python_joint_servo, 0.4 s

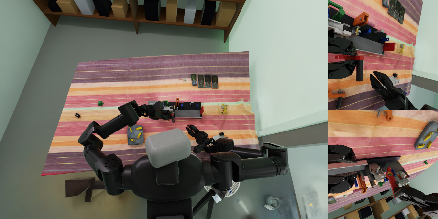R joints -26 -84 93 -130 11 10 -29, 283 -170 116, 69 57 -44, 63 -17 76, 20. L joints -44 44 -58 -121 39 50 -34, 356 -47 190, -2 -76 -65, -100 -4 8, 8. Camera 66 0 1286, 30 0 -96, -5 -100 -2
right.servo_j([-0.454, -1.458, 1.619, -2.276, 0.195, 0.179, -0.506])
right.gripper.move(0.020)
left.servo_j([-0.776, 0.766, -1.015, -2.114, 0.687, 0.876, -0.594])
left.gripper.move(0.008)

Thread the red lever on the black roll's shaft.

left.servo_j([-0.818, 0.729, -1.101, -2.082, 0.591, 0.869, -0.632])
left.gripper.move(0.000)
